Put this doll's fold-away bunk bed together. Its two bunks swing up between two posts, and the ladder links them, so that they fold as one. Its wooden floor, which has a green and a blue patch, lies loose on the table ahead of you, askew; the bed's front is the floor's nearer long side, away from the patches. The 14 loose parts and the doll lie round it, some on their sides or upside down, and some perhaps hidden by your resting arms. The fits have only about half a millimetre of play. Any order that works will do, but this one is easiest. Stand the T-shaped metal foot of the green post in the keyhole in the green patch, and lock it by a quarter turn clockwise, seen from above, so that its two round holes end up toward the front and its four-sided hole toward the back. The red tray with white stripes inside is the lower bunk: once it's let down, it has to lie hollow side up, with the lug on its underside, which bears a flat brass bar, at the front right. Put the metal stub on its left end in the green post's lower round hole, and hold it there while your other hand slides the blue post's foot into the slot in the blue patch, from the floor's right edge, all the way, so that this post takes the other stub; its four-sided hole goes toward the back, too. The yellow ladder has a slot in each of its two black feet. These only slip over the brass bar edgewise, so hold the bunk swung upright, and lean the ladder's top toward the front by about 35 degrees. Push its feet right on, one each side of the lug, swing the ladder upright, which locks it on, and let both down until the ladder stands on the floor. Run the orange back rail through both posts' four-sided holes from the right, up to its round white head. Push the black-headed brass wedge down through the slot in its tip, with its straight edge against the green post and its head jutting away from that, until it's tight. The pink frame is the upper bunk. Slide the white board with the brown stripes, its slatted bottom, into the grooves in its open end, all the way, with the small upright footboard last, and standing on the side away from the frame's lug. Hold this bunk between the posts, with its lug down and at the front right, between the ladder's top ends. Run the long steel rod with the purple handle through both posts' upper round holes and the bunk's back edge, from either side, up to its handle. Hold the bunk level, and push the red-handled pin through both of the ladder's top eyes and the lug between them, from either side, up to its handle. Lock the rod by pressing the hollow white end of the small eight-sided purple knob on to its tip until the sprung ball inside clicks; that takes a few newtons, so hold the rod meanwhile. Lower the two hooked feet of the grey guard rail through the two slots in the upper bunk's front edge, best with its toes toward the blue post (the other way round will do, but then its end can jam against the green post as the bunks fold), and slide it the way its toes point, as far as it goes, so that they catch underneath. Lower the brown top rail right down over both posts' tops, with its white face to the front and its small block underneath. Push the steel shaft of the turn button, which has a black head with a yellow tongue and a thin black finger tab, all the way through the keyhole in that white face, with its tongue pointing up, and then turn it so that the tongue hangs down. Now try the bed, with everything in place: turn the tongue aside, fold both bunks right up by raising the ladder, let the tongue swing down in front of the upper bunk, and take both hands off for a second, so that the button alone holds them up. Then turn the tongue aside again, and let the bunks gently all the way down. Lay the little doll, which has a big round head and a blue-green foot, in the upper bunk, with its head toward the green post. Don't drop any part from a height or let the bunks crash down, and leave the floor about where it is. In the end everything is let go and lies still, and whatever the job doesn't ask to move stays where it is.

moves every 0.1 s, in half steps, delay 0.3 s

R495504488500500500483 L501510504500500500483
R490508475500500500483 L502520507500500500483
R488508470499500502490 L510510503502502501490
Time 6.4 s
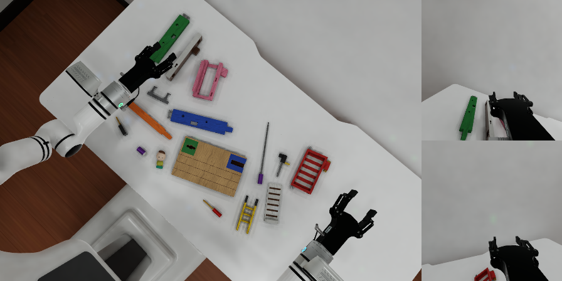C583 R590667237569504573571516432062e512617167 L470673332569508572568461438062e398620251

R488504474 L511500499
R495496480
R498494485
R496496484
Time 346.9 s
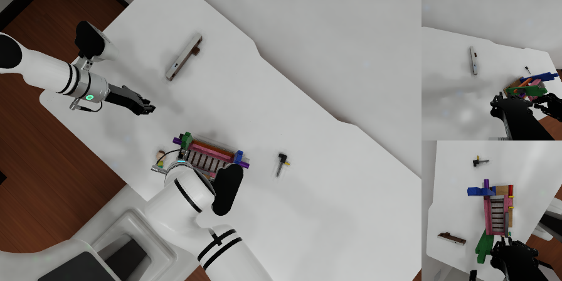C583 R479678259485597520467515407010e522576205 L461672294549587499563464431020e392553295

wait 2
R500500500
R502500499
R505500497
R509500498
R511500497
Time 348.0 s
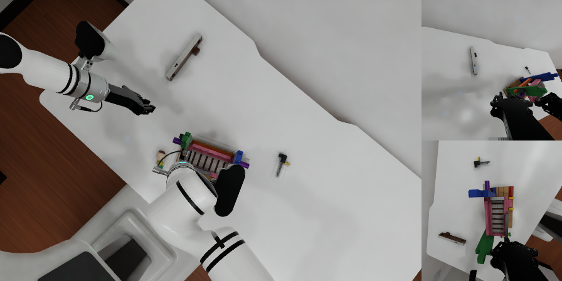C583 R480677258485597521468515407000e523576204 L461672294549587499563464431020e392553295

R505502497
R503502497
R503502497
R502502499
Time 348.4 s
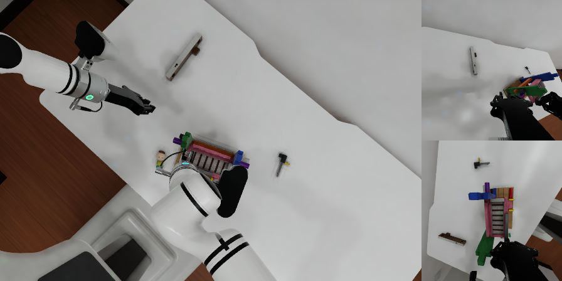C583 R481677258485597521468515407000e524576203 L461672294549587499563464431020e392553295

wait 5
R501480498501498498500 L502510515507496498500
R497460497503494497500 L505520528515492498500
R522464487510482494500 L504528530518490496500
R549478474515470492500 L509530529520492495500
R546492475508482494500 L504524518513494497500
R543496479508484494500 L504524516513494497500
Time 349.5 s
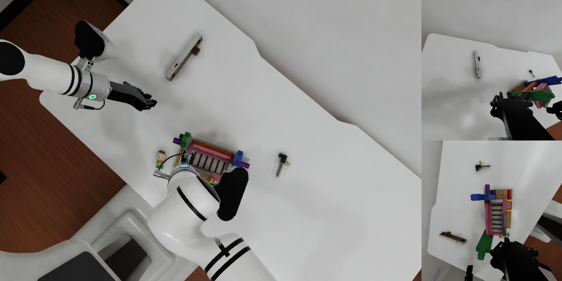C583 R482673256486597521472517406000e526573202 L462674299551586508565468431020e392556295

R549498472512474493500 L507524529518492496500
R547498473510480494500 L503522519513492497500
R546496475510482492500 L507522519513492497506
R552498470511476491500 L509526527518490496506
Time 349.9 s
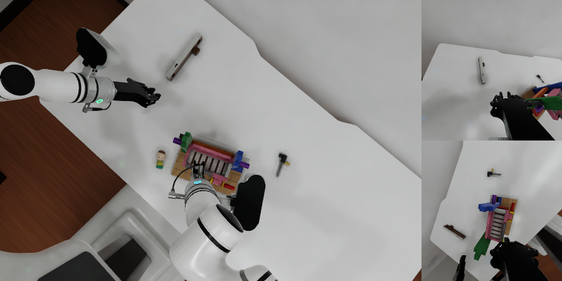C583 R491672251487596526490525404000e534570195 L463679305552583522568475431020e392565294

R544500475508482492500 L505522518513494497500
R546498477510482492500 L504522516513494497500
R550496470511474491500 L507524529519490497500
R547498471508484492500 L505522518513492497500
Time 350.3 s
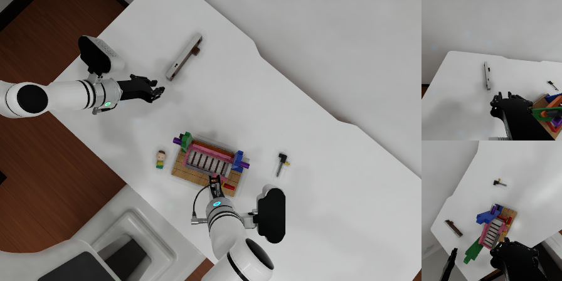C583 R502672244489595530508531405000e541567184 L464683310552578534572482433025e393574293

R546496477508484492500 L508524515513494497500
R552498470511476489500 L509524529518492495500
R546498475508482492500 L506522516514492495500
R545500473508482492500 L504524516513492497505
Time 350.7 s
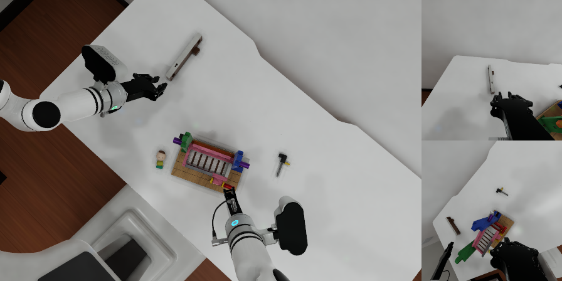C583 R511672239490593535525536410000e546565175 L465687316551573546575488435026e394583290

R553496473511478489500 L509526527518490496505
R547500471507484489500 L507522521513492497500
R544496477509484490500 L510526517511494499500
R551496472512476487500 L513528528515492498500
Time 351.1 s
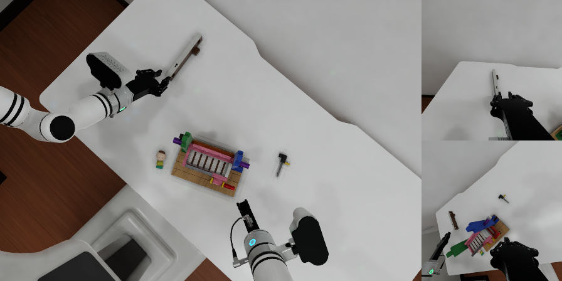C583 R521673233491591540543540419000e548561165 L466691322550565558579494438029e396593285

R549500472507484489500 L511524522511494497500
R540496482506488491500 L512520508
R535494487508486492500 L510516509502500501500
R533496484506488491500 L510512509
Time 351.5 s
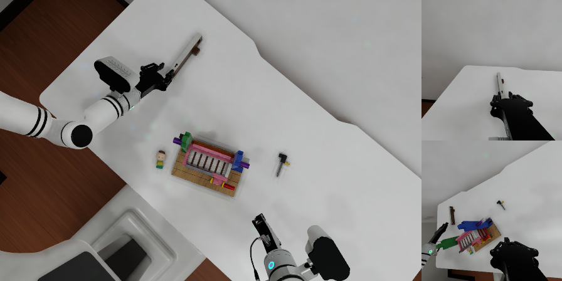C583 R531673226492590544558540429000e549558158 L468695328548557567582499442030e401602279

R528498489504490493500 L512510508
R516498494505492495500 L511506505501500498500
R515494498505494495500 L510504503
R511496497503494497500 L510506503
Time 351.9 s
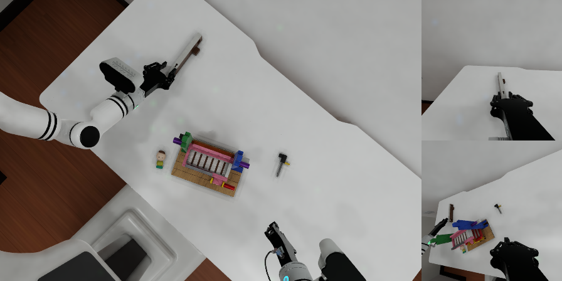C583 R538673222494588546566538436000e549555154 L469698330547556568582500443030e404605276

R514498495503494497500 L509506505
R513496499503494497500 L510504503
R511496497503496497500 L510504503
R510496501503494497500 L510504503
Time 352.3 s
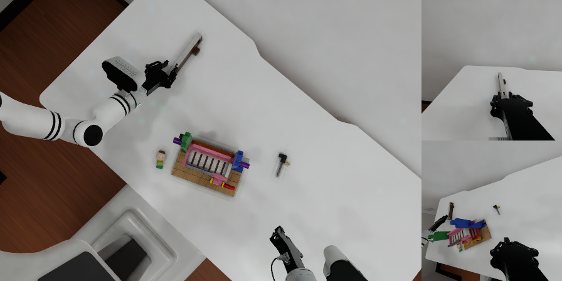C583 R541673220494588548571537440000e549554153 L469699332547556568582500443030e405606275

R506496502 L508502500
R503496505 L507502498
R498494508 L504500499
R498496506 L504500499
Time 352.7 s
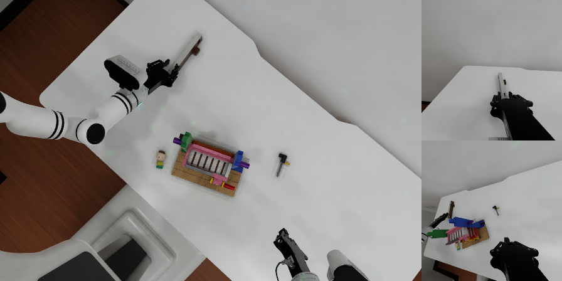C583 R543674219494587548573537443000e548553153 L470700333547556568582500443030e406607274

R498496506 L505500497
R498496506 L504500499
R499498504
hold
hold
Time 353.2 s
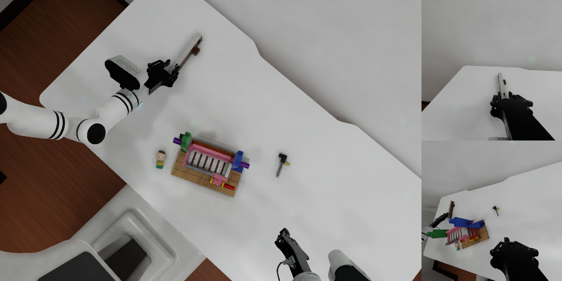C583 R543673219494587549574537443000e548553153 L471700333547556568582500443030e407607274

hold
L507506506
L511512511
L511508507
L509508506499500502496
L508508510
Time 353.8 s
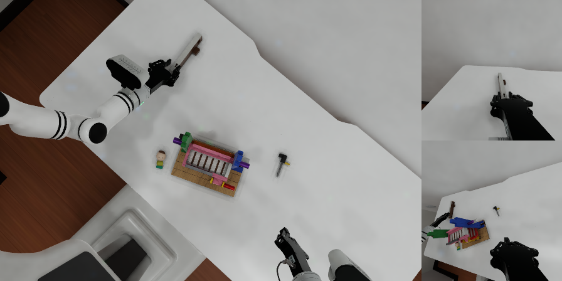C583 R543673219494587549574537444000e548553153 L472701334547556568582500443030e408608273

L508508510
L508508508
L509508506
L505506504
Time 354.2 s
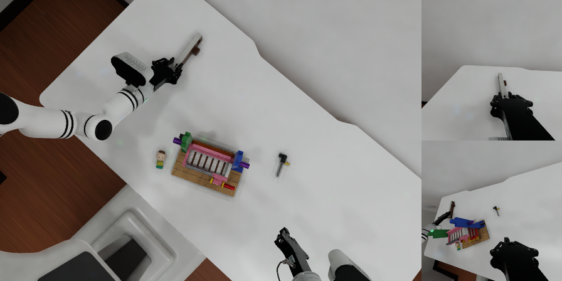C583 R543673219494587549574537444000e548553153 L473703336547556568583500444027e411609271

L504506501
L502504501502500501492
L502502501502500501492
L502502499500502500477
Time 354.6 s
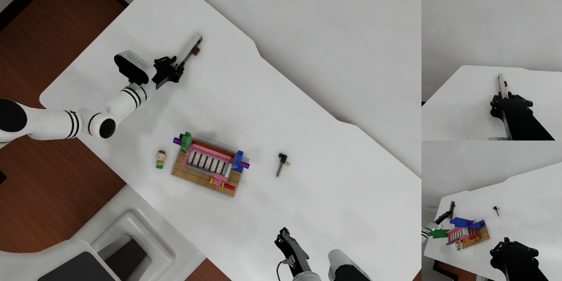C583 R543673219494587549574537444000e548553153 L474704338547556568583500444027e413610269

L500502500500502500480
L500502500499500502485
L498502499499500502485
L501502498498500499485
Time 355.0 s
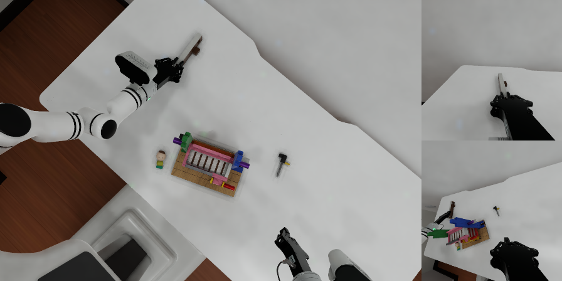C583 R543673219494587549574537444000e548553153 L475704338547556569582500443016e414611267

hold
hold
hold
L498476499
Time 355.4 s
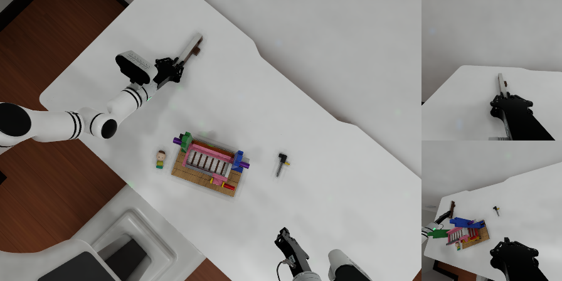C583 R543673219494587549574537444000e548553153 L475704338547556568583500443016e414610268

L498452499
L501418498506504500490
L503396490514510502490
L512396470519520505490
L513404460525524509490
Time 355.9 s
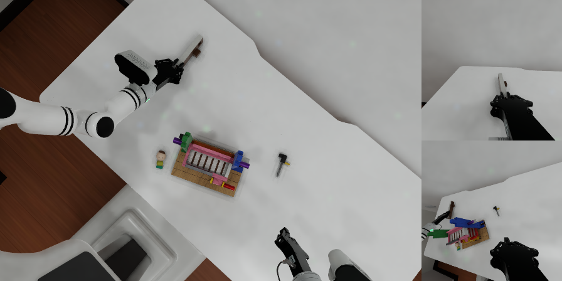C583 R543673219494587549574537444000e548553153 L475699335548557567581502441016e410606275

L515414452525526507490
L517418451526526505490
L515426452528526505490
L515428452528526503490
